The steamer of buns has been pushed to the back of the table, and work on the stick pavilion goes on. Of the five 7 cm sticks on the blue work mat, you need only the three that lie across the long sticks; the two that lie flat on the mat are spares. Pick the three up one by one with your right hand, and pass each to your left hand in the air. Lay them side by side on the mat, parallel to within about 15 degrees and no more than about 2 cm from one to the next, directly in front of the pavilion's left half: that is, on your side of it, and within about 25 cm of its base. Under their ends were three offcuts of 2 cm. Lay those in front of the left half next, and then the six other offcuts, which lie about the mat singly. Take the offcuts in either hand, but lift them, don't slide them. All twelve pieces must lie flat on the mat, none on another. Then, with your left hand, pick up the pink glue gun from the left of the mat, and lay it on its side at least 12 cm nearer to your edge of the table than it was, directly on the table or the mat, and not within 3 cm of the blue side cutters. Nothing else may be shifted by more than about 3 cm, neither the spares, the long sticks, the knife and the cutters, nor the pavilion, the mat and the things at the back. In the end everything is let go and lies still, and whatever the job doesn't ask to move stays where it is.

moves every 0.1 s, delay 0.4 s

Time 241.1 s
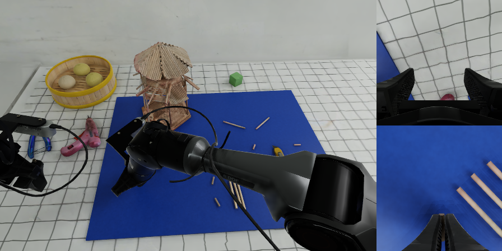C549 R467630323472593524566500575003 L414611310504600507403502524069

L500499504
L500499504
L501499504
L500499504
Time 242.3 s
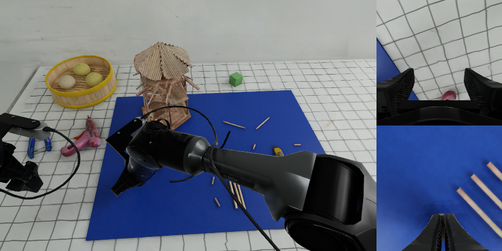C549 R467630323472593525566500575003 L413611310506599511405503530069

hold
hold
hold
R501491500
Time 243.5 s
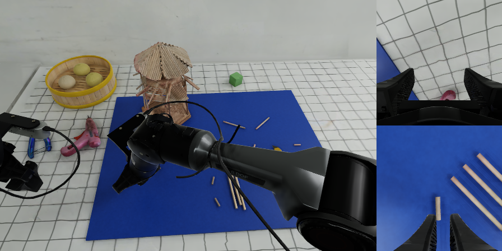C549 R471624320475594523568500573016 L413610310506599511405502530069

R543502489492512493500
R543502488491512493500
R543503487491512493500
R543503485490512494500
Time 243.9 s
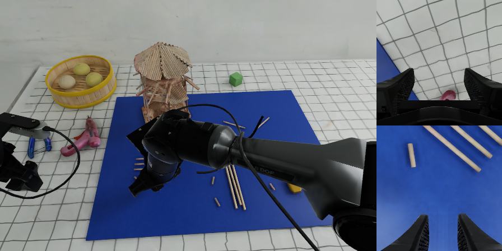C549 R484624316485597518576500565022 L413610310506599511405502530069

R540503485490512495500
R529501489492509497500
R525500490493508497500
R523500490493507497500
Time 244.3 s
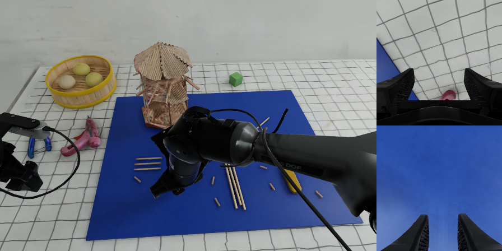C549 R497625313494599512583498555022 L413610310506599511405502530069

R523500490493507497500
R520500491494506497500
R514500493495505498500
R512499493496504498500
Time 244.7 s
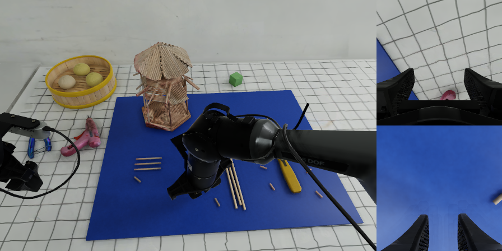C549 R505626311497600507587499549022 L413610310506599511405502530069

R512499493496504499500
R513499493495504499500
R513499494495504499500
R512499494496504499500
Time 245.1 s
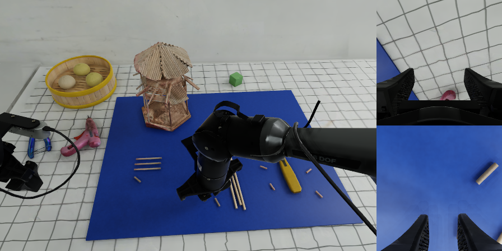C549 R510627309500600503589499545022 L413610310506599511405502530069

R511499493496504498500
R508499494496503499500
R506499496497503499500
R505498496497502499500
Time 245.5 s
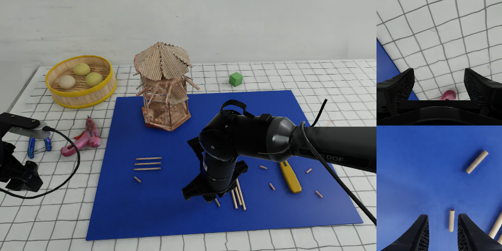C549 R513627308501600501591499542022 L413610310506599511405502530069

R504498496497502499500
R504498496497502499500
R504498496
R503498497
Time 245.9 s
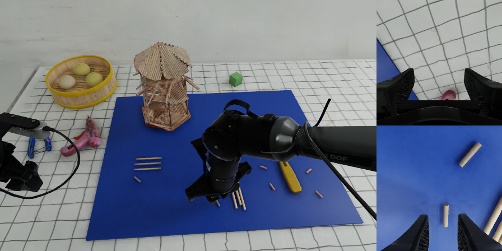C549 R514627308501600500591499541022 L413610310506599511405502530069

R501498498
hold
hold
hold
hold
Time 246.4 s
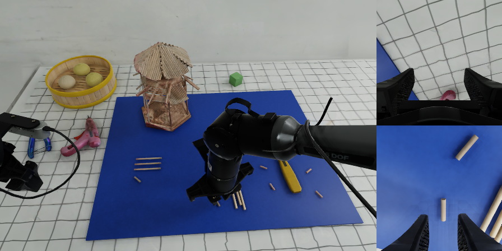C549 R515627307502600498592499540022 L413610310506599511405502530069

R499507501
R499515502501501501500
R499520502
R499524501
R499519501
R499514501
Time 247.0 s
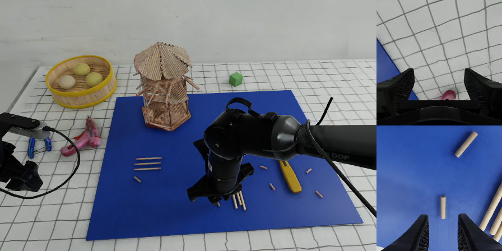C549 R515627306502600497592499540022 L413610310506599511405502530069

R500510501
R500508500
R500508500
R500508500
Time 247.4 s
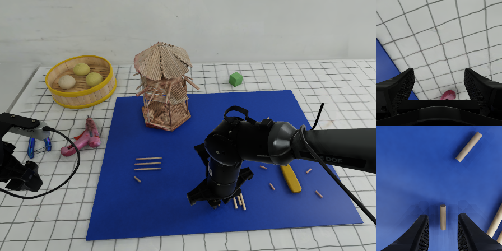C549 R515631306501600498592500539022 L413610310506599511405502530069

R500507500
R500504500
R500502500500499499478
R500502500500499499478
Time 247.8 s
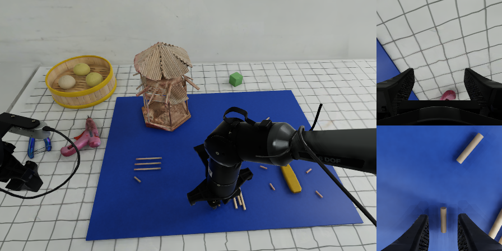C549 R515632306501600498592500539022 L413610310506599511405502530069

R501502500500500499493
R501502500
hold
hold
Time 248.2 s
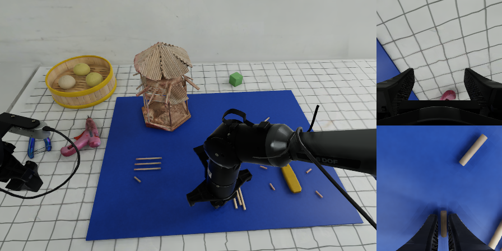C549 R515632306501600498592500539005 L413610310506599511405502530069

R501494500
R501486500
R500477500
R500470500
R500473501
R499479501
R499485501
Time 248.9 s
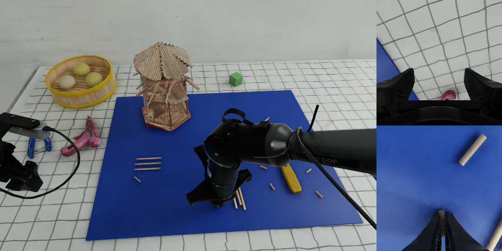C549 R515632306502600497592499538003 L413610310506599511405502530069

R499487501
R499487501
R499487501
R499489501
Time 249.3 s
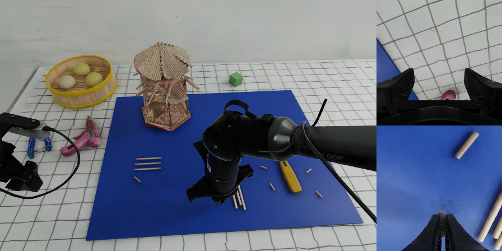C549 R515628306503600496592499538003 L413610310506599511405502530069

R499493501
R500497500
hold
hold
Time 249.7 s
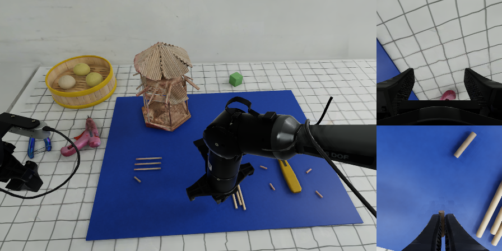C549 R515626307502600498592499538003 L413610310506599511405502530069

hold
hold
R492499503502497501498
R483498507503494502498
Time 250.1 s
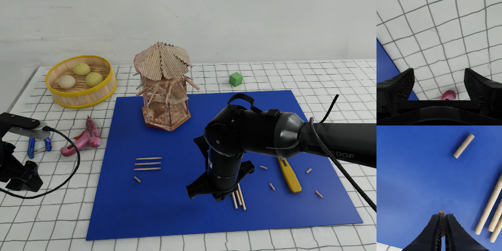C549 R515625307501600498592499538003 L413610310506599511405502530069

R471497511505491503498
R464500513506488503498
R462502513506487502498
R461502514506486502498
R461502514506486503498
R461502514506486503498
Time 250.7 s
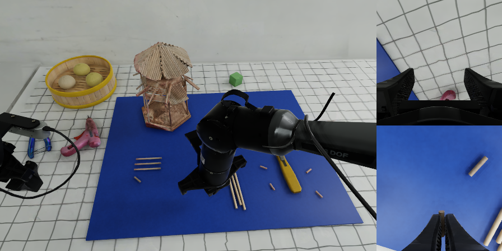C549 R507622310497600504589501545003 L413610310506599511405502530069

R461502513506486503498
R461502513506486504498
R462505513506486504498
R465507512505488504498
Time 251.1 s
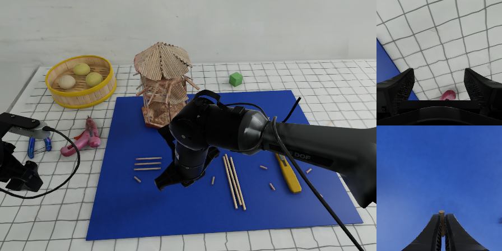C549 R494621316491599511582501557003 L413610310506599511405502530069

R473508509504491502498
R479513506502492502498
R483516504502494501498
R486518503501494501498
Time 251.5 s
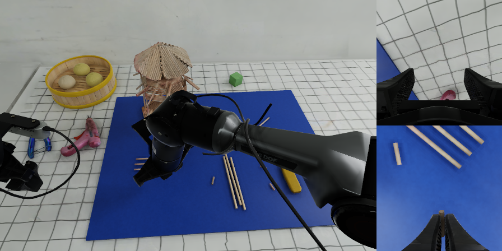C549 R481621321484597516573501568003 L413610310506599511405502530069

R486516503501495502498
R486513503502496503498
R488512502501497503498
R490512501
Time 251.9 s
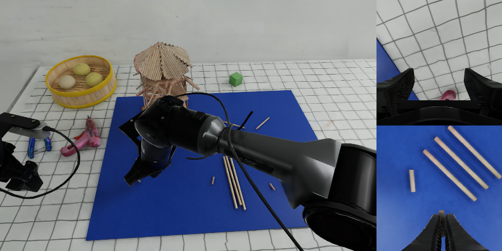C549 R477623322482597517569500573003 L413610310506599511405502530069

R492513500
R493513500
R494512499
R495511499
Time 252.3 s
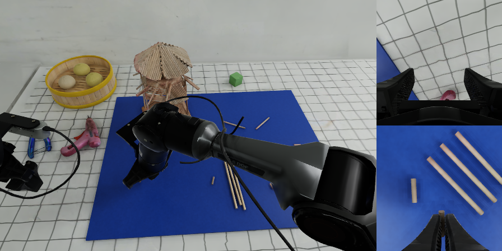C549 R475627323481597518566499575003 L413610310506599511405502530069

R496510498
R496509498
R496508498
R496508498
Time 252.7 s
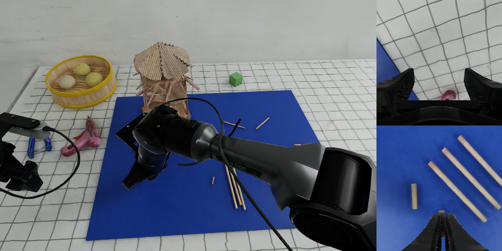C549 R474628324480596518566499575003 L413610310506599511405502530069

R497507498
R497505498
R498502499
hold
